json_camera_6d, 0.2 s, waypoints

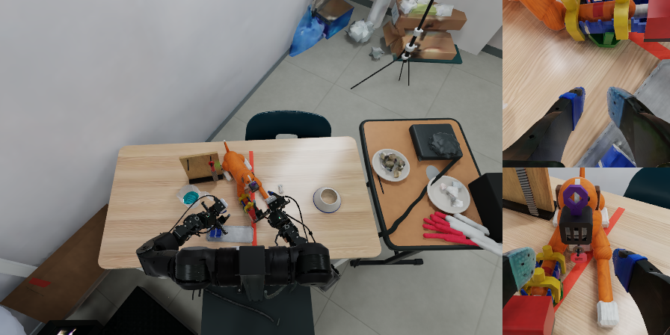R 43 121 1226, -49 -63 60, 86 -47 21, 65. L -103 196 1255, 56 -8 82, 62 70 -36, 19. Camera 1276, -1 -46 -89
{"right": {"position": [0.043, 0.121, 1.226], "rotation": [-0.148, -0.623, -0.768, 0.857, -0.468, 0.214], "gripper": 0.065}, "left": {"position": [-0.103, 0.196, 1.255], "rotation": [0.543, -0.714, -0.442, 0.622, 0.696, -0.358], "gripper": 0.019}}

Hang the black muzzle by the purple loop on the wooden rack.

{"right": {"position": [0.037, 0.114, 1.232], "rotation": [-0.148, -0.620, -0.770, 0.856, -0.470, 0.214], "gripper": 0.066}, "left": {"position": [-0.103, 0.196, 1.255], "rotation": [0.543, -0.714, -0.442, 0.622, 0.696, -0.358], "gripper": 0.019}}
